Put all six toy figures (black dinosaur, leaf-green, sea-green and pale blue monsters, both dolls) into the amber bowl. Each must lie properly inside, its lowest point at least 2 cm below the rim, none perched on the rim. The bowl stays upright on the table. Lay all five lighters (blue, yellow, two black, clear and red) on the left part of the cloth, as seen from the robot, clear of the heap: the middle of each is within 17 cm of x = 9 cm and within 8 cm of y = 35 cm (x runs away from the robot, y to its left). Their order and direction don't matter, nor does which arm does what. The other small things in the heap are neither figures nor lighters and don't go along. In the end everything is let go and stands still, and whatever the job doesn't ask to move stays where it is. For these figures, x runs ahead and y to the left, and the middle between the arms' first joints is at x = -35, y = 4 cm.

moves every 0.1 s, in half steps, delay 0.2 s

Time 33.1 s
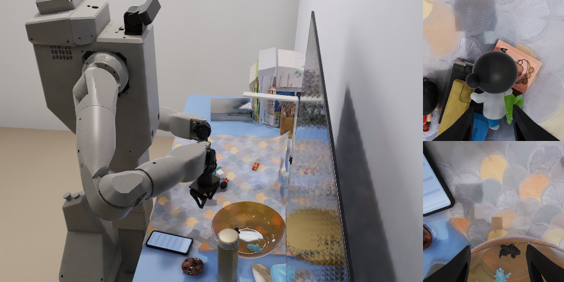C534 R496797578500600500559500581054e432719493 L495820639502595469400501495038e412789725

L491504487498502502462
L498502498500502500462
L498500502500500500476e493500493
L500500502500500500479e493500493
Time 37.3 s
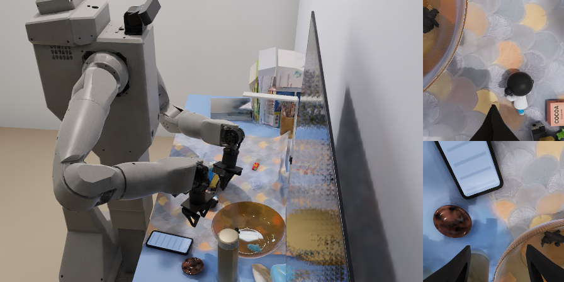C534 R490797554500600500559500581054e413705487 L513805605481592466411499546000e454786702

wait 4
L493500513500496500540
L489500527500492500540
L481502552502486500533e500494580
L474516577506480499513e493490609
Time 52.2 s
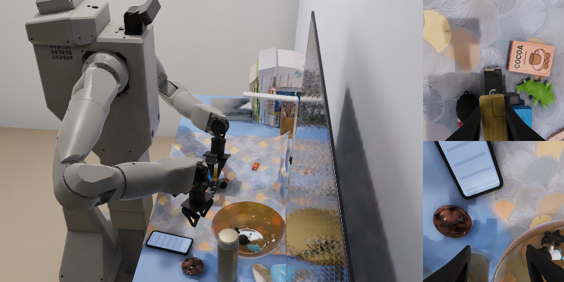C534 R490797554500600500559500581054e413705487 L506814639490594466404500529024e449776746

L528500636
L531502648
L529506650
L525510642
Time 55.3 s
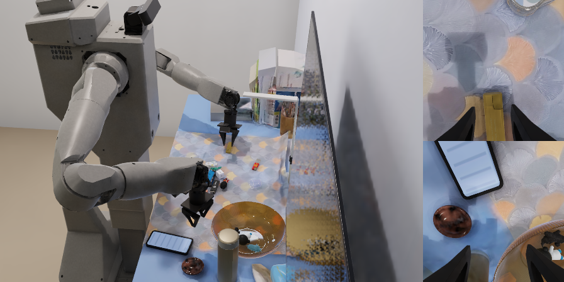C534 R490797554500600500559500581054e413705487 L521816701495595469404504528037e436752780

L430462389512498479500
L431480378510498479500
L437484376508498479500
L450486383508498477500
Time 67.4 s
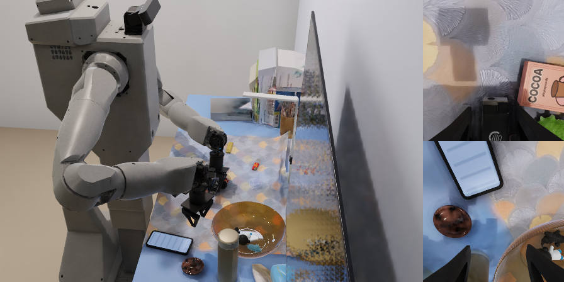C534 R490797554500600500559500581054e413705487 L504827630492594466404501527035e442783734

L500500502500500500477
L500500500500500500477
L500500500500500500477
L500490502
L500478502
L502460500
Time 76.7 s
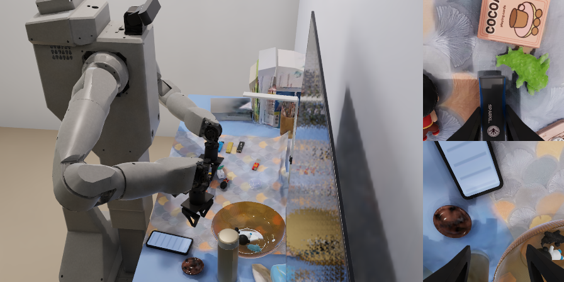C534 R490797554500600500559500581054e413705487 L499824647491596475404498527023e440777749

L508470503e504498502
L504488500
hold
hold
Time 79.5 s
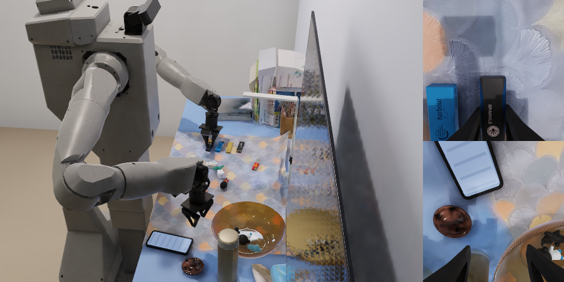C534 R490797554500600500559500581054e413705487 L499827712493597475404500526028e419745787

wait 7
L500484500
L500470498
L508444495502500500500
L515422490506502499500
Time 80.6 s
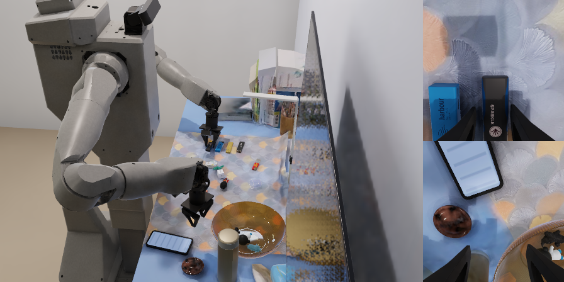C534 R490797554500600500559500581054e413705487 L500826711494597475404501527033e420744788

L532428481508502497509
L544442475506502495509
L555446470506502495506
L545454469504502498500
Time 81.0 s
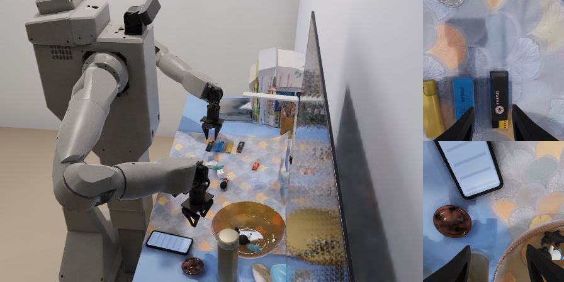C534 R490797554500600500559500581054e413705487 L501816710492597478404498528037e423742789

L579458448508502495500
L609462430511504493500
L637470409513504493500e643566407
L660476393517504492500e669562388
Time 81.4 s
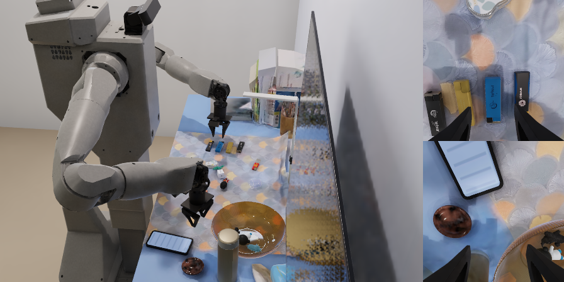C534 R490797554500600500559500581054e413705487 L511808704494598483405499530042e433747784

L681478381519506490500e692552372
L701480367521506490500e712542354
L705486362523508490500e715530347
L709492358525508489500e719518341
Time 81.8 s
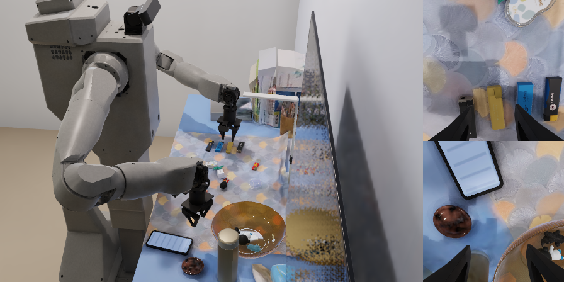C534 R490797554500600500559500581054e413705487 L522808696495599488405499531042e445754776

L686510372523508490500e692510358
L661528389521508490500e666504374
L633530408517506490500e638496399
L603530429513504493500e609490422
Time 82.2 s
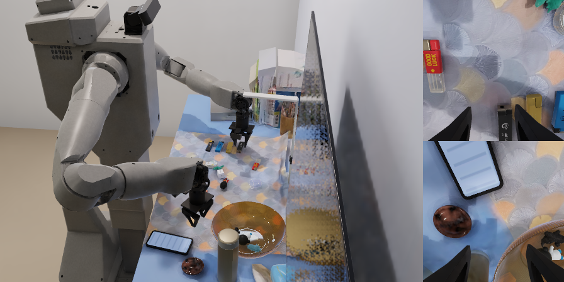C534 R490797554500600500559500581054e413705487 L536811687496600493405499532042e459758765

L577518450509502493500e577488446
L551502473505502493500e547490469
L525490491
L508490503
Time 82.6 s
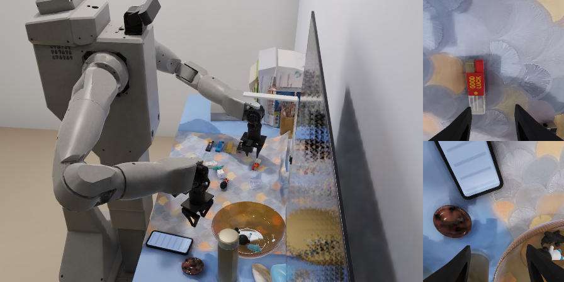C534 R490797554500600500559500581054e413705487 L549817677498600499406499535042e472758755

L501498508
L500498504
hold
hold
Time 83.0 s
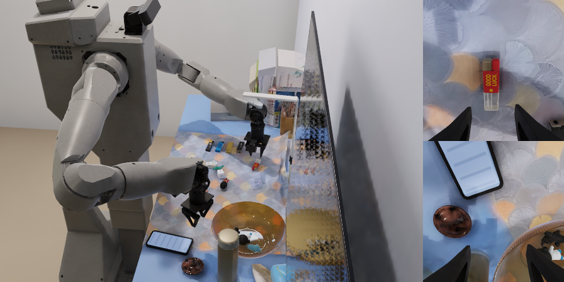C534 R490797554500600500559500581054e413705487 L551815676500600499406501535042e475757754

hold
L504514504
L513530505
L510540503
L500544498e503502494
L493540493e504500496
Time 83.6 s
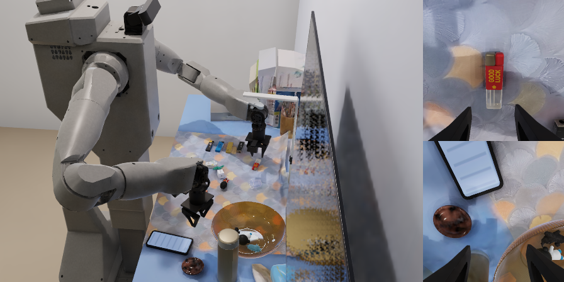C534 R490797554500600500559500581054e413705487 L554818679501600500406501534042e475757754

L496530496
L506520499
L506516497
L502514496
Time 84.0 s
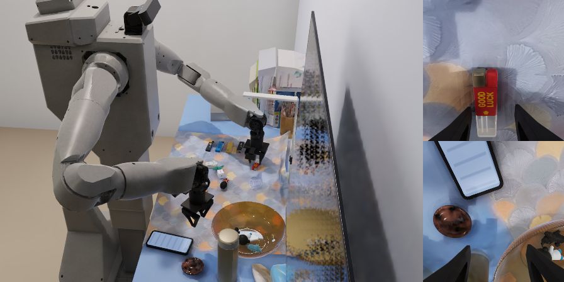C534 R490797554500600500559500581054e413705487 L551826678500600500406500534042e474758753

L501512494
L500508496500500500460
L500504496500500500460
L500502496500500500472
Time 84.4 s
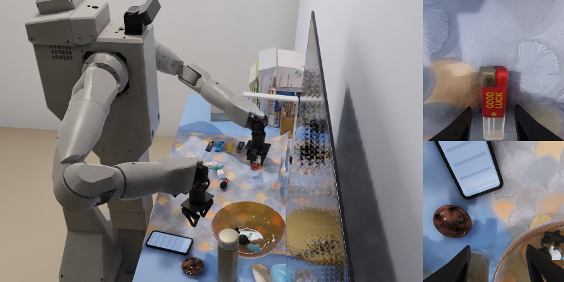C534 R490797554500600500559500581054e413705487 L553828678500600500406500534035e475759752

L500502496500500500480
L498502496500500500480
L498502498500500500480
L498490500
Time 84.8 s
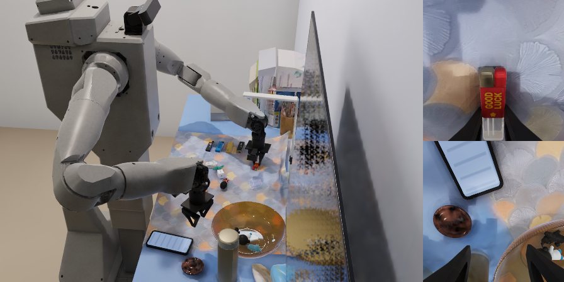C534 R490797554500600500559500581054e413705487 L553828678501600500406501534021e475759752

L498480500
L500458502
L502440500e518468522
L504442504e521464524
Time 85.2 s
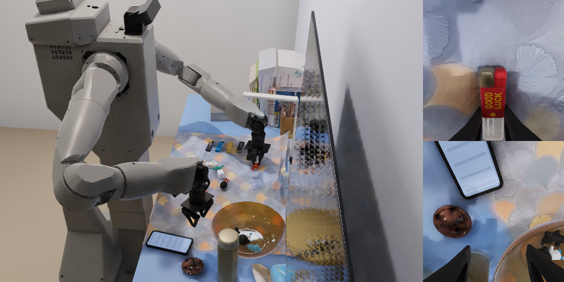C534 R490797554500600500559500581054e413705487 L552827677500600500406500534021e475758752

L517438508
L513462505
L504484502
L500494500
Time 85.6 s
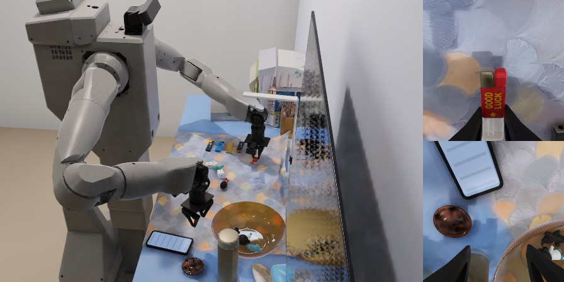C534 R490797554500600500559500581054e413705487 L552818677500600500406500535021e477754755

hold
hold
hold
hold
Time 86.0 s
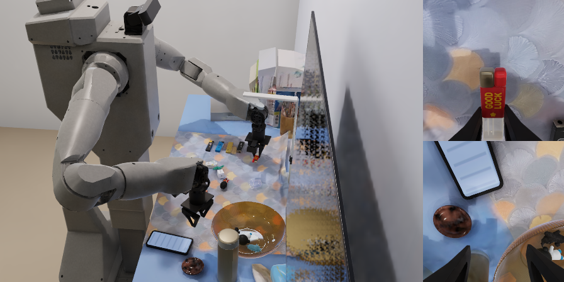C534 R490797554500600500559500581054e413705487 L552817678500600500406500534021e477753756

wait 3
L499496512
L497494526
L490492555
L488490576
L482494598
L477502609e457456575
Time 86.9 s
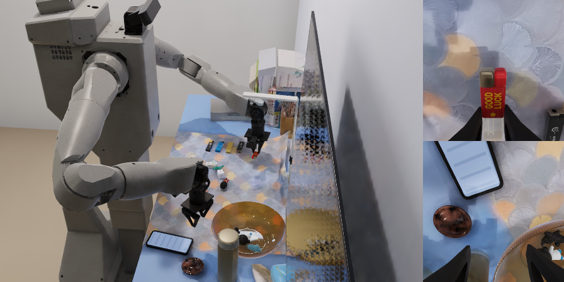C534 R490797554500600500559500581054e413705487 L552813683501600500406501534021e475751761

L476522601e458462565
L483532592
L486550558
L485562530
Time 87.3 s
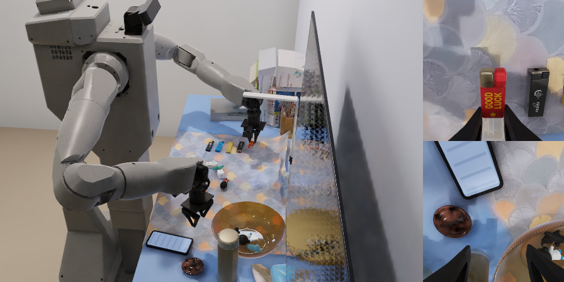C534 R490797554500600500559500581054e413705487 L549814703501600500406501534021e468744773

L489560511
L490552505
L496536498
L498526498
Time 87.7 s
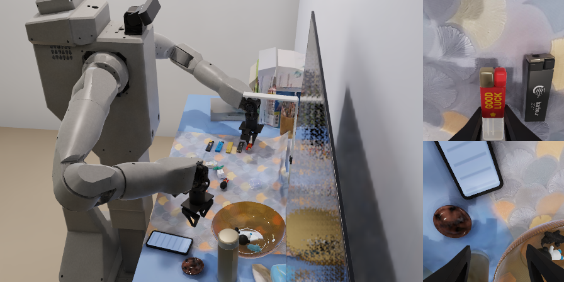C534 R490797554500600500559500581054e413705487 L547823709501600500406500534021e464744775

L498516498500502500514
L500508500500502500512
L500506500500500500510
L500506500
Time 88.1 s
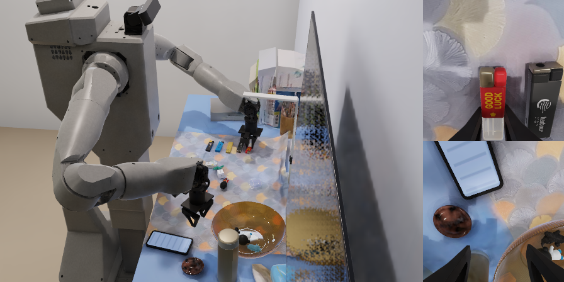C534 R490797554500600500559500581054e413705487 L547827709500600500406500534025e464746774

L498506498
L498506498
L498504500
hold
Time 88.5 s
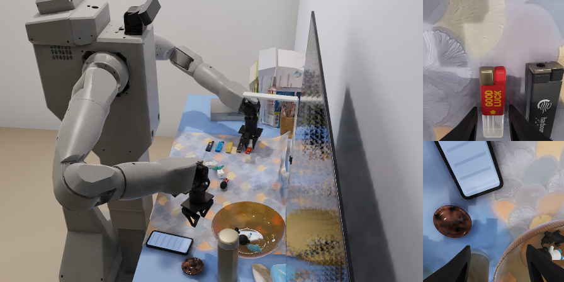C534 R490797554500600500559500581054e413705487 L547827709500600500406500534030e464746774

hold
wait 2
R499500514500502500500 L500486500
R501500530502504502500 L498472500
R502500558502508504500 L492446503
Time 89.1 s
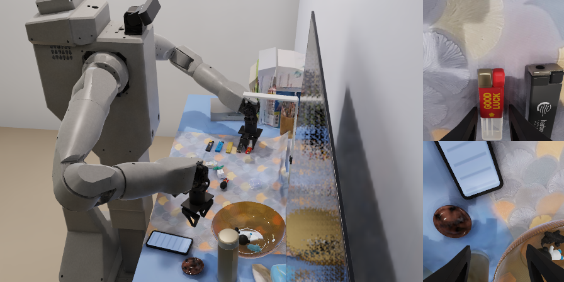C534 R490797554500600500559500581054e413705487 L547827709500600500406500534030e464746774

R503500586504510504500 L484426506
R502500620508512503500 L459416516
R502500633509514505500 L440414522
R501500592506508503500 L454448519
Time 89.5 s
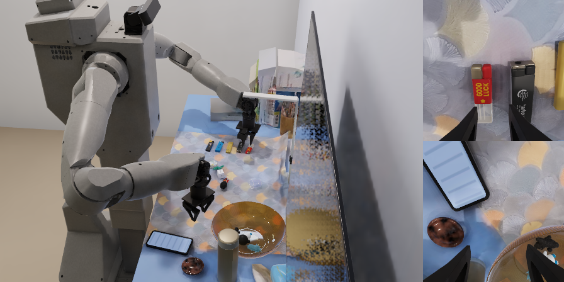C534 R490797564498600500566501575054e420710489 L543818708499600500406500535030e462742777

R501500592506506503500 L446476522
R498500559504508504500 L461496510
R500500595506510503500e548566539 L441488508
R501500625506516503500e568586557 L443486516
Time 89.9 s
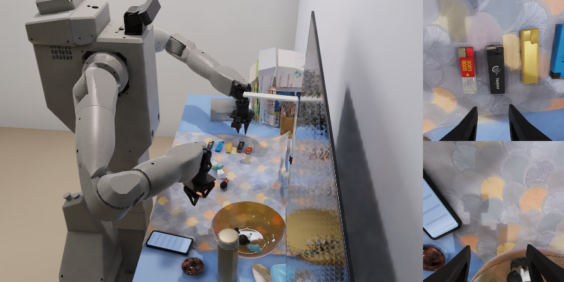C534 R490797583496600504571500570054e432720494 L535807711501600500406501534030e457734785

R496506653509518507500e586598578 L438490520
R494508676513518509500e598600594 L453496515
R497504681511522509500e602598608 L467498509
R499510683511524509500e597598619 L484498504
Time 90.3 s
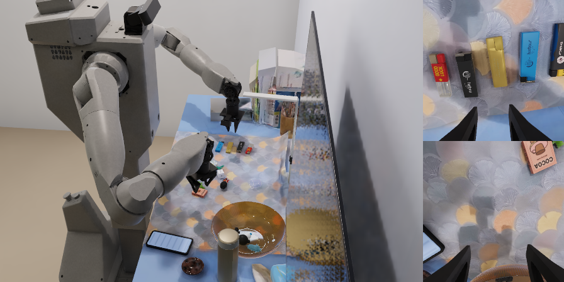C534 R491797601495600509578499563054e442732502 L525806713500600500406500534030e452729790

R497518689511524509500e592600629 L492498501
R493542668511522509500e563596620
R491564644509520509500e535594609
R486576602507516507500e504582582
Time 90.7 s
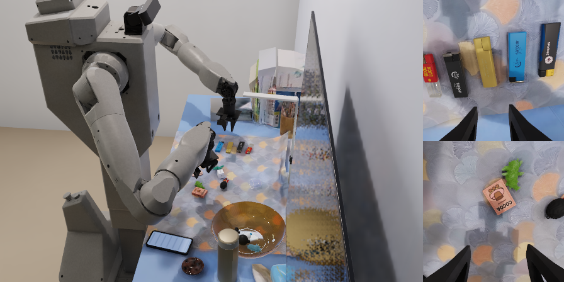C534 R492798624493599514585499553054e454745516 L522806714500600500406500535030e450727792

R484580562505510506500e481564554
R481556526503502506500
R490534503
R500514502
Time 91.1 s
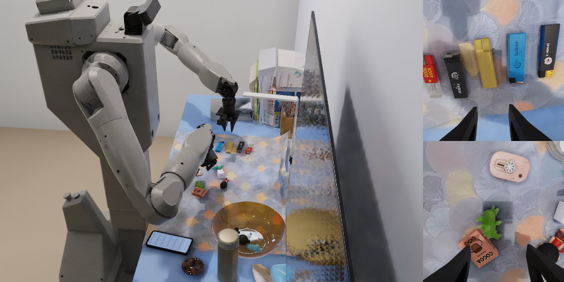C534 R491810640491598519589499545054e456757529 L522806714500600500406500534030e450727792

R504502502
hold
hold
hold
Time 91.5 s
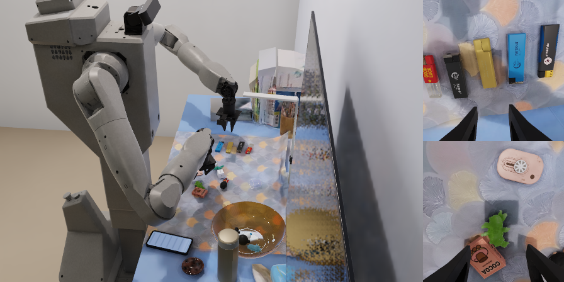C534 R489815640489598518589501545054e454759530 L521806714500600500406500534030e450727792

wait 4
R496516500500508500506
R492534497500514500506
R486546499500514502500
R482548502500508502500e461532512
R486542505e466532518
R487538509
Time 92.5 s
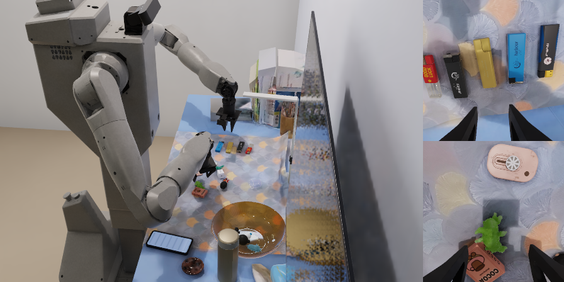C534 R490820640493598520592499539059e451761530 L521806714500600500406500534030e450727792

R489530511
R493522509
R494516505
R494514505e481518512
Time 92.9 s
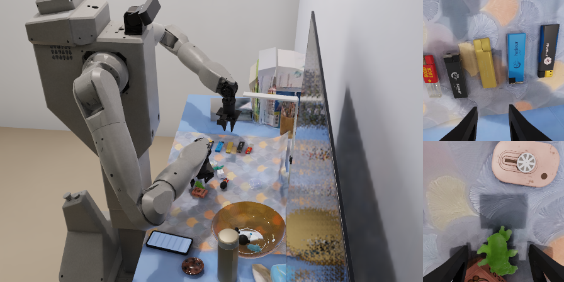C534 R488826641492598520593500538059e446766533 L521806714500600500406500534030e450727792

R494510503500500502460e481516512
R488508505500500504460
R492504503500500502460
R496504502500500500463
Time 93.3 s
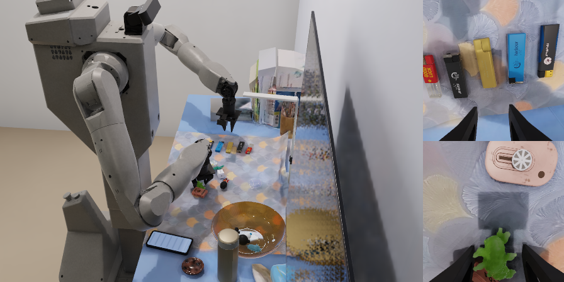C534 R489828641492598520593500537042e444768534 L521806714500600500406500534030e450727792

R498502500500500500463
R498502502500500500463
R498490502
R498478502
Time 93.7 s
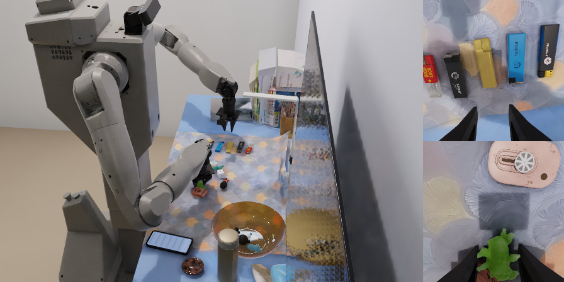C534 R489828641492598520593500537038e444768534 L521806714500600500406500534030e450727792

R498458500
R500438498e506496497
R504438500e504498500
R506448499
R498474498
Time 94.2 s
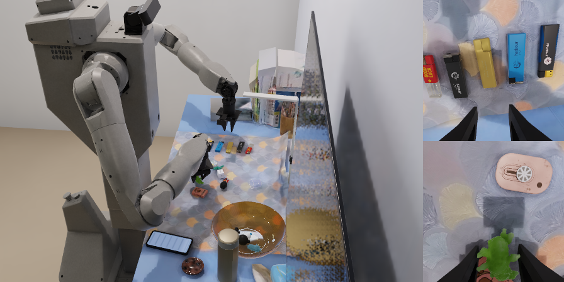C534 R488820642492598520592500538038e445767534 L521806714500600500406500534030e450727792

R498492496
R499498494
R500498496
R500498496
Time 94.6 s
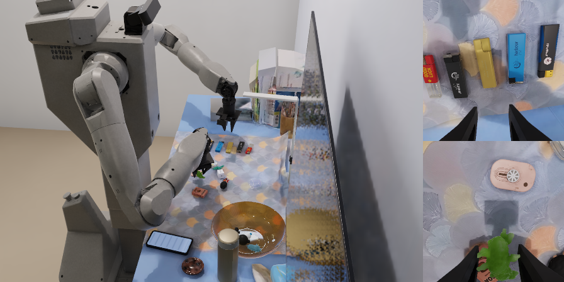C534 R488815642492598521592499538038e446767534 L521806714500600500406500534030e450727792

hold
hold
hold
hold
hold
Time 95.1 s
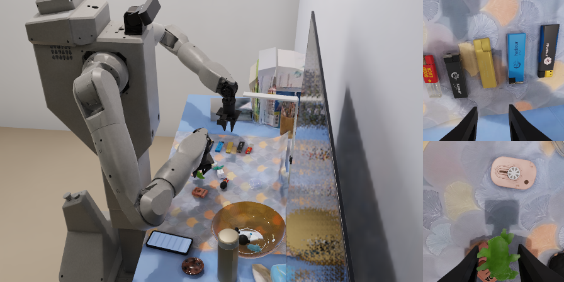C534 R488815642492598520593500538038e446766534 L521806714500600500406500534030e450727792

R509494489498502500490
R518488476
R537476454498506498490
R550468437498510498490
R570458414496512496490
R576456400494512499490
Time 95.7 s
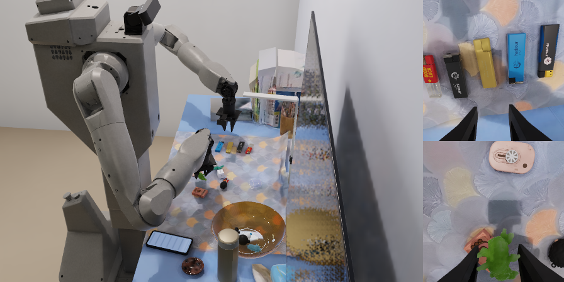C534 R492813636492598519594501535038e446763530 L521806714500600500406500534030e450727792

R583458391494512499490
R589462386494514497490
R588476382494514497490
R584482383494514499490
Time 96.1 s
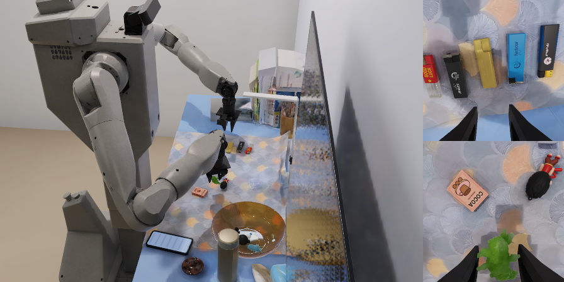C534 R504804620494598517596501528038e447756522 L521806714500600500406500534030e450727792

R584494383494514499490
R588500382494514499490
R581528393494514499490
R575550404496514498490e507486493
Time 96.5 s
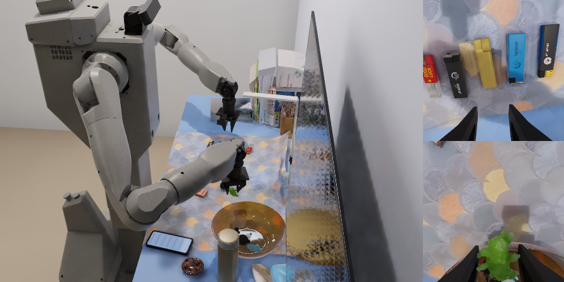C534 R524801595497599513598501518038e446748514 L521806714500600500406500534030e450727792

R551572432496512500490e504502504
R532582455496510500490
R518576476498506498490
R502572500
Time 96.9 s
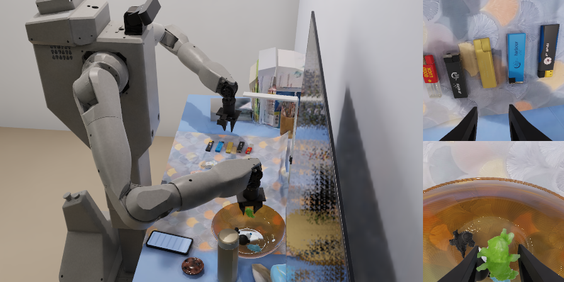C534 R538810576499600509600500508038e447745513 L521806714500600500406500534030e450727792

R495556507
R497538506
R498518504500500500514
R498508504500500500514
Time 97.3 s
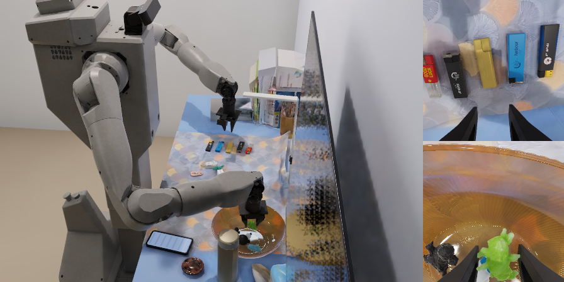C534 R539822574499600509600500507038e447749516 L521806714500600500406500534030e450727792

R498504504500500500513
R501502506
R501502506
R498502504
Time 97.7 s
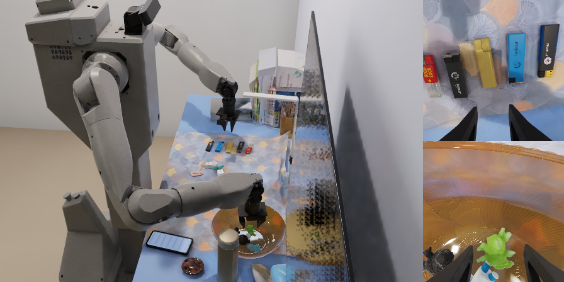C534 R539823574499600509600500507050e447750516 L521806714500600500406500534030e450727792

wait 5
R500486500
R500472502
R497446512502502500500
R494426521506504499500
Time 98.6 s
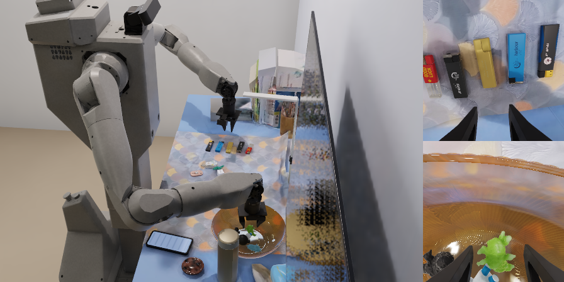C534 R538823575499600509600501507050e447750516 L521806714500600500406500534030e450727792

R485418550510506497500
R472422577512508499500
R451450608514508501500
R444472624516506500500
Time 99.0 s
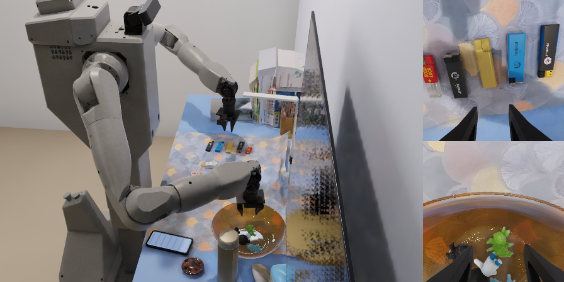C534 R536810581501599513600499502050e446748515 L521806714500600500406500534030e450727792

R437494635516506500500
R437502633516508502500
R443506627516508502500e482570560
R446508620516506502500e477572567
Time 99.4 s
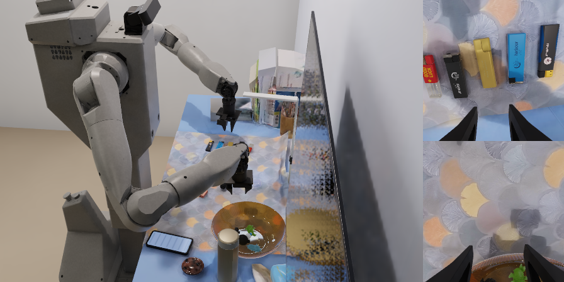C534 R527804604502597522600498496050e445754519 L521806714500600500406500534030e450727792

R451516610514506501500
R456518597512504501500
R474532563508504501500
R490544539e473544547
